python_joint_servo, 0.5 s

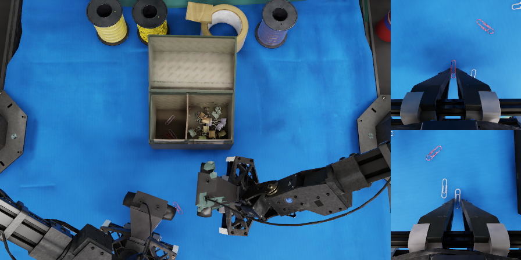R joints 23 18 28 -31 25 55, -126 -53 19, 6 44 -90, 99 -11 1, 7. L joints -36 28 6 18 64 -116, -204 101 21, 29 -6 -95, -33 -94 -4, 6. Camera -159 11 781, 23 -2 -97, 1 -100 2
right.servo_j([0.407, 0.308, 0.488, -0.534, 0.436, 0.953])
right.gripper.move(0.007)
left.servo_j([-0.634, 0.497, 0.103, 0.308, 1.114, -2.018])
left.gripper.move(0.006)

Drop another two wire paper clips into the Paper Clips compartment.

right.servo_j([0.341, 0.083, 0.496, -0.433, 0.516, 0.801])
right.gripper.move(0.000)
left.servo_j([-0.535, 0.070, 0.489, 0.396, 0.933, -1.892])
left.gripper.move(0.000)
